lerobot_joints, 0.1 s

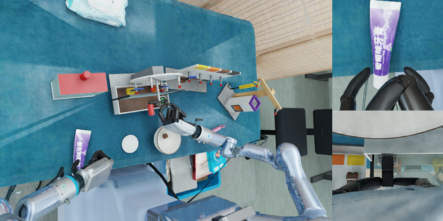R joints 50 -107 8 -59 -117 56 -75, 399 13 94, 83 10 -55, -11 99 0, 17, tips -6 99 109, -24 113 138, -25 80 84, -39 82 69, -57 80 61. L joints -33 -67 19 -60 141 82 25, 221 305 69, -5 4 -100, -11 -99 -3, 49, tips 30 88 122, 57 127 143, 46 80 85, 53 84 62, 67 80 48. Camera 347 493 797, 4 -56 -83, -4 -83 55
{"right_j1.pos": 50.0, "right_j2.pos": -107.3, "right_j3.pos": 8.2, "right_j4.pos": -59.4, "right_j5.pos": -116.9, "right_j6.pos": 56.3, "right_j7.pos": -74.7, "right_grip.pos": 16, "right_thumb_x.pos": -5.8, "right_thumb_y.pos": 99.4, "right_thumb_z.pos": 109.1, "right_index_x.pos": -24.2, "right_index_y.pos": 113.1, "right_index_z.pos": 138.2, "right_middle_x.pos": -24.7, "right_middle_y.pos": 80.4, "right_middle_z.pos": 83.7, "right_ring_x.pos": -39.1, "right_ring_y.pos": 81.8, "right_ring_z.pos": 69.0, "right_little_x.pos": -56.6, "right_little_y.pos": 79.6, "right_little_z.pos": 61.5, "left_j1.pos": -32.7, "left_j2.pos": -67.4, "left_j3.pos": 18.7, "left_j4.pos": -60.5, "left_j5.pos": 141.0, "left_j6.pos": 82.0, "left_j7.pos": 25.0, "left_grip.pos": 48, "left_thumb_x.pos": 30.2, "left_thumb_y.pos": 88.3, "left_thumb_z.pos": 122.2, "left_index_x.pos": 56.5, "left_index_y.pos": 126.9, "left_index_z.pos": 142.8, "left_middle_x.pos": 46.2, "left_middle_y.pos": 79.9, "left_middle_z.pos": 84.7, "left_ring_x.pos": 53.2, "left_ring_y.pos": 84.3, "left_ring_z.pos": 62.1, "left_little_x.pos": 66.8, "left_little_y.pos": 80.4, "left_little_z.pos": 48.4}

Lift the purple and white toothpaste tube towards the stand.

{"right_j1.pos": 50.0, "right_j2.pos": -107.3, "right_j3.pos": 8.2, "right_j4.pos": -59.4, "right_j5.pos": -116.9, "right_j6.pos": 56.3, "right_j7.pos": -74.7, "right_grip.pos": 0, "right_thumb_x.pos": -5.8, "right_thumb_y.pos": 99.3, "right_thumb_z.pos": 109.3, "right_index_x.pos": -24.2, "right_index_y.pos": 112.9, "right_index_z.pos": 138.1, "right_middle_x.pos": -24.7, "right_middle_y.pos": 80.4, "right_middle_z.pos": 83.7, "right_ring_x.pos": -39.1, "right_ring_y.pos": 81.8, "right_ring_z.pos": 69.0, "right_little_x.pos": -56.6, "right_little_y.pos": 79.6, "right_little_z.pos": 61.5, "left_j1.pos": -32.0, "left_j2.pos": -68.2, "left_j3.pos": 18.9, "left_j4.pos": -58.1, "left_j5.pos": 141.7, "left_j6.pos": 83.3, "left_j7.pos": 25.5, "left_grip.pos": 53, "left_thumb_x.pos": 29.9, "left_thumb_y.pos": 88.7, "left_thumb_z.pos": 121.7, "left_index_x.pos": 56.5, "left_index_y.pos": 126.5, "left_index_z.pos": 142.7, "left_middle_x.pos": 46.2, "left_middle_y.pos": 79.9, "left_middle_z.pos": 84.7, "left_ring_x.pos": 53.2, "left_ring_y.pos": 84.3, "left_ring_z.pos": 62.1, "left_little_x.pos": 66.8, "left_little_y.pos": 80.4, "left_little_z.pos": 48.4}
